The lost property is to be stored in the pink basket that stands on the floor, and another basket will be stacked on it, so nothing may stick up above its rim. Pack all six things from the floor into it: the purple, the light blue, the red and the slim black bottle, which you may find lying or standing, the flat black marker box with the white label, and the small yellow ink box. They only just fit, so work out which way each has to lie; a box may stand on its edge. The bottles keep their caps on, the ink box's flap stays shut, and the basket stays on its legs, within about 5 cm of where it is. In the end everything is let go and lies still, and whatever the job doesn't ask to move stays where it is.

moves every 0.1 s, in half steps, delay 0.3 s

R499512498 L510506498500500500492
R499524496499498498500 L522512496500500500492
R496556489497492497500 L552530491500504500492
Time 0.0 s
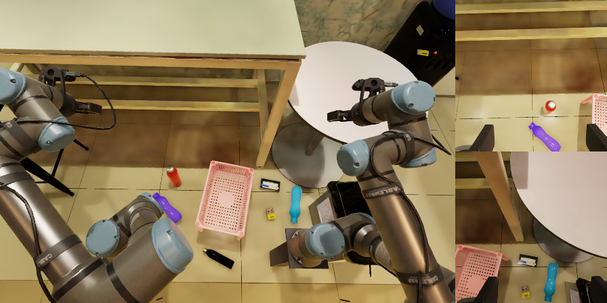C561 R605665377499588547600501499088 L384663381502587549600500497087

R492578486495488493500 L575544488498506501500
R490614478491474488500 L602566482496512501500
R489630476488464481500 L615576477496514501500
R488646475483454479500 L624588472494522502500
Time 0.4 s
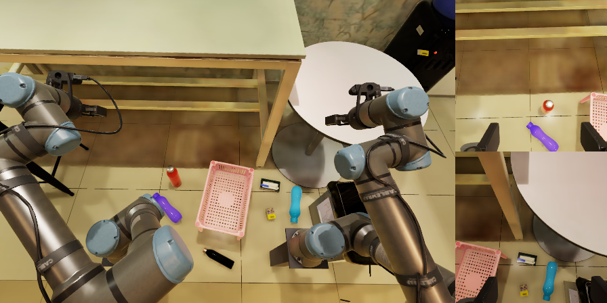C561 R604672376499589546600500502088 L390666380502587548600500495079

R487648477483452479500 L623590470493528505500
R488650481482450481500 L618598466491534505500
R487652483483450483500 L614602461491534505500
R488652485482450486500 L606608457491534505500
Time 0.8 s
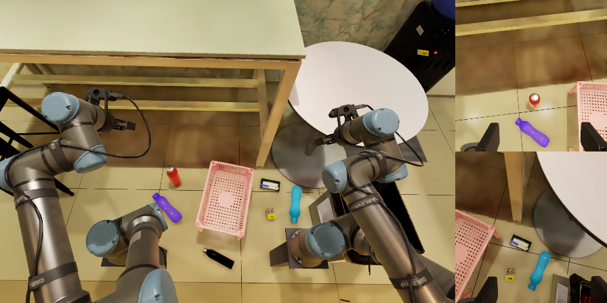C561 R602696372500592538596490525088 L411681376506589545599501484079

R487652488482450486500 L602610454492534507500
R488652492482450486500 L595614453492536507500
R489652494482450487500 L592618450492536507500
R490652495481450490500 L584622446495536508500
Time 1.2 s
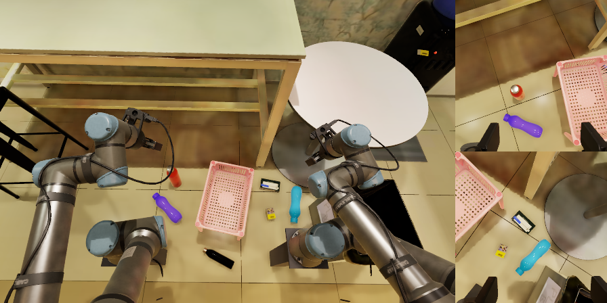C561 R600727368499597526579485559088 L434702368513592538592504460079

R489652500479450491500 L581624443495536508500
R491652504480450493500 L573626440495536508500
R491652505481448495500 L569628439495536508500
R491652510481452496500 L564630437495536510500
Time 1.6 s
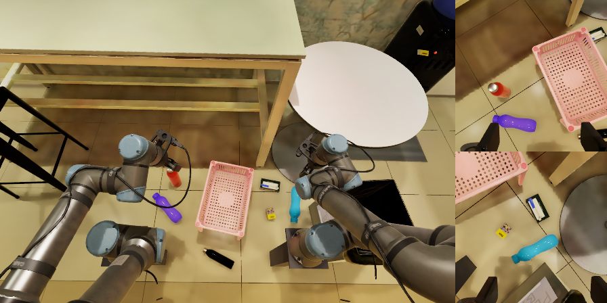C561 R598752368499599516558487580088 L448721360516594531582506443079

R492652512481458496500 L561632436498536511500
R491650521489474498500 L554634434498536511500
R491650523494486500500 L551634431498536511500
R491650527 L546634431497536510500
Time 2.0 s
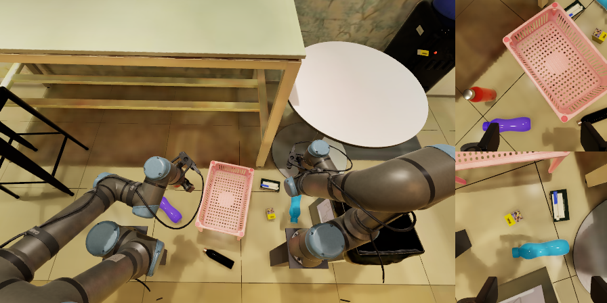C561 R596784370500600502526498596088 L462748347516596524564509423079

R494650528 L544636430500536511500
R493648533 L538638432500536511500
R494648534 L537638430500536511500
R493646539 L533636430500538511500
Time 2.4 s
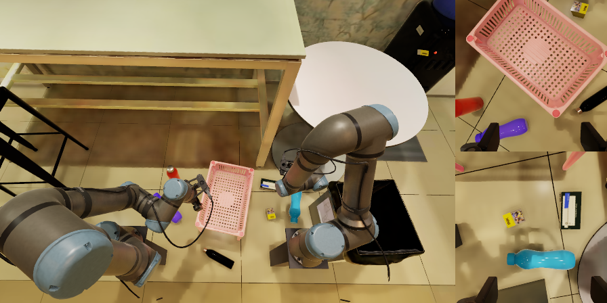C561 R594808374500600500520500598088 L471770336515597521546511412079

R494646541 L533636430502538510500
R493646543 L531638430504538511500
R494646545 L529640429504536511500
R495644549 L527638430506536510500
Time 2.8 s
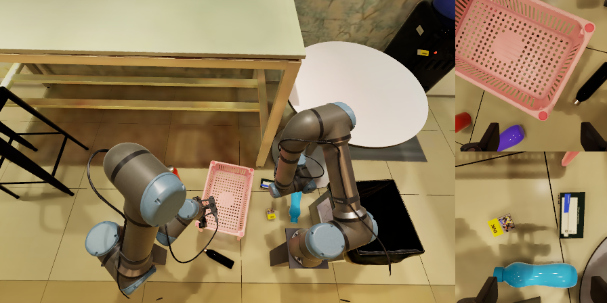C561 R593835381500600500520500598088 L477795324513598517524514404079

R494642552 L525638431505536509500
R494642552 L522638429505538509500
R495642553 L520640430505538509500
R497638555 L518640431507536508500
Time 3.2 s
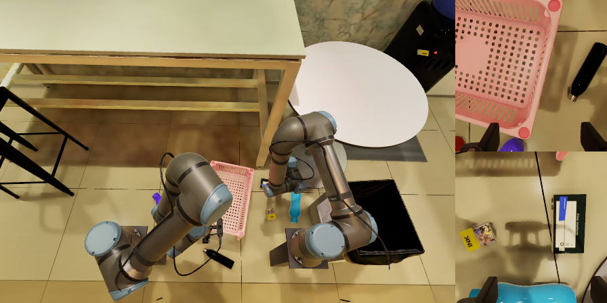C561 R592865391500600500520500598088 L483824309511598518496518402079

R497636555 L519640433507536508500
R497618548 L517640433507532506500
R499602541 L515642434507530506500
R499568526 L512642436506522504500
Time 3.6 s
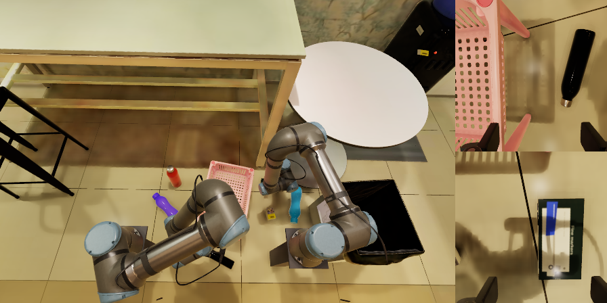C561 R590887401500600500520500598088 L487846298510598519475521405079

R500546517 L512642437503518503500
R500520504 L509626451501510502500
R503510501 L507610463
R503502497 L504574481
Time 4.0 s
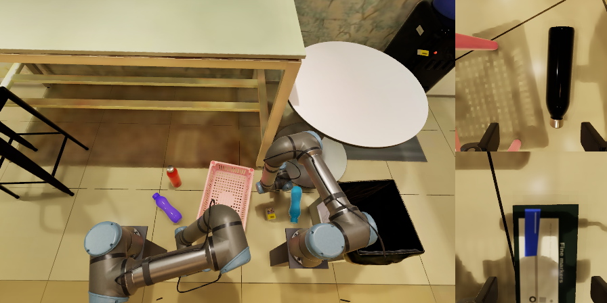C561 R590904408500600500520500598088 L490872286511597521459524412079

R501502497 L502552489
L499522496
L499510496
hold
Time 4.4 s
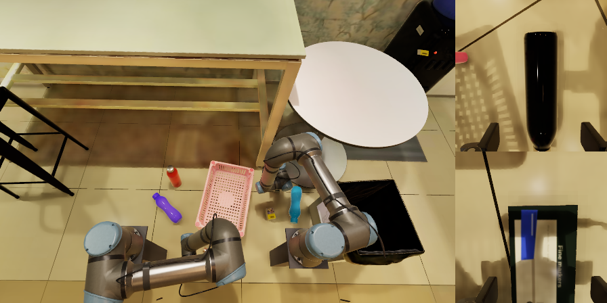C561 R590906409500600500520500598088 L492890280511597521456524414079

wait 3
R501514502
R499526503
R498542505
R497550503
